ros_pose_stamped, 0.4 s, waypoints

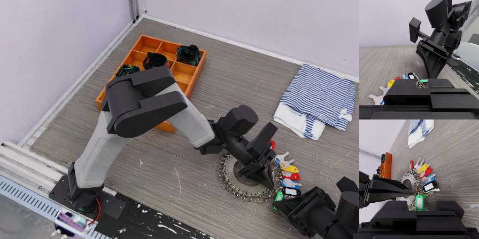R 174 -154 29, 58 54 -61, -8 -71 -70, 18. L 225 -120 23, -25 -93 -26, -97 24 6, 2. Camera -126 -3 719, 53 22 -82, 40 -92 1
right_pose: {position: {x: 0.1737, y: -0.1538, z: 0.0286}, orientation: {x: -0.885, y: 0.150, z: -0.267, w: 0.350}}
right_gripper: {position: 0.0179}
left_pose: {position: {x: 0.2253, y: -0.1205, z: 0.0230}, orientation: {x: 0.503, y: -0.616, z: 0.354, w: 0.492}}
left_gripper: {position: 0.0021}

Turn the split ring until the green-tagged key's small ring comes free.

right_pose: {position: {x: 0.1785, y: -0.1543, z: 0.0317}, orientation: {x: -0.886, y: 0.153, z: -0.273, w: 0.341}}
right_gripper: {position: 0.0000}
left_pose: {position: {x: 0.2311, y: -0.1121, z: 0.0322}, orientation: {x: 0.546, y: -0.662, z: 0.306, w: 0.411}}
left_gripper: {position: 0.0000}
